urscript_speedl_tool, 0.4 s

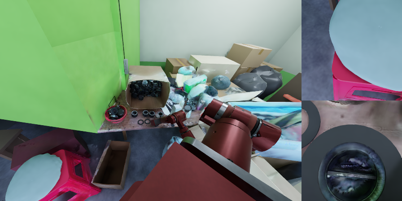R 97 694 530, -24 80 55, 92 0 39, 73. L -669 708 -9, -54 68 50, 68 1 73, 74. Base. Head -46 43. Camera 739, 5 65 76, 100 -7 0

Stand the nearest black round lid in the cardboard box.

speedl(in_tool([-0.026, 0.001, 0.023, 0.00, 0.32, 0.01]), a=5) # right
rq_move(0) # right
speedl(in_tool([0.000, 0.000, 0.000, 0.00, 0.00, 0.00]), a=5) # left
rq_move(0) # left
set_base([0.000, 0.000, 0.000])
set_head([0.00, 0.00])
